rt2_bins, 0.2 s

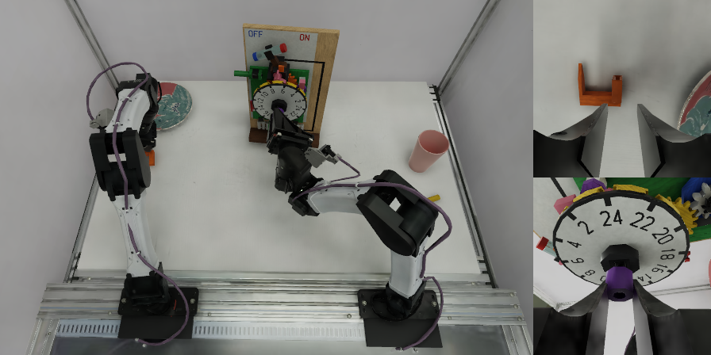R 415 3 251, 100 -6 4, 5 30 -95, 26. L 462 410 57, -1 50 -86, 98 17 8, 32. Camera -169 18 962, 49 2 -87, 1 -100 -1

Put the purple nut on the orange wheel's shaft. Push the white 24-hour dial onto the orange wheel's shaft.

0 129 127 128 127 129 128 255 128 128 128 128 128 128 167
